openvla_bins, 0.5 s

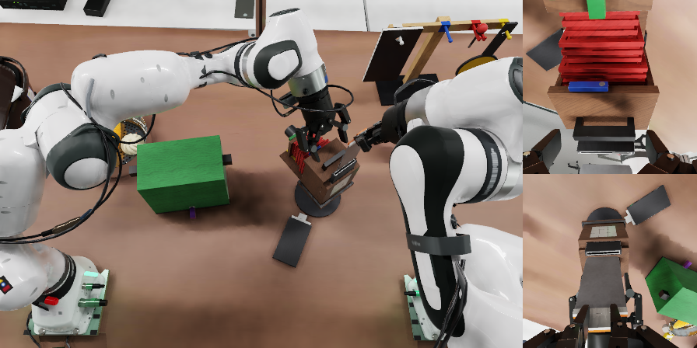R 218 -79 759, -25 8 96, -81 53 -25, 26. L 179 -57 925, 36 78 51, 80 -54 25, 89. Camera 1105, 1 -42 -91

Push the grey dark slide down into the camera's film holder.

128 130 132 128 128 128 0 128 128 128 128 128 128 255
